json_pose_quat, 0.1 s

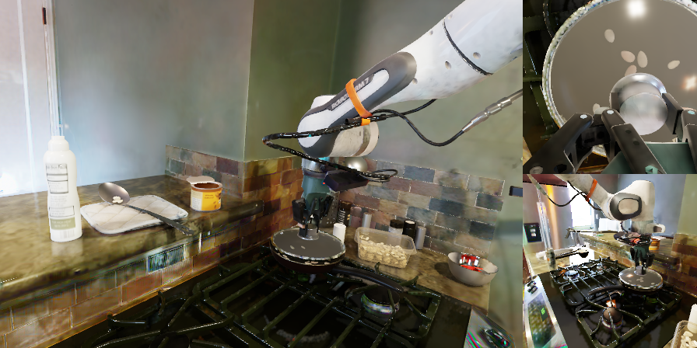R 581 -187 147, 4 -1 -100, 18 98 0, 44. Camera 225 481 447, 61 -77 -21, -77 -63 8
{"arm": {"position": [0.581, -0.187, 0.147], "rotation": [0.023, 0.089, 0.996, -0.002], "gripper": 0.044}}

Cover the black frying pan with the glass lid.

{"arm": {"position": [0.585, -0.188, 0.136], "rotation": [0.032, 0.087, 0.996, -0.004], "gripper": 0.003}}
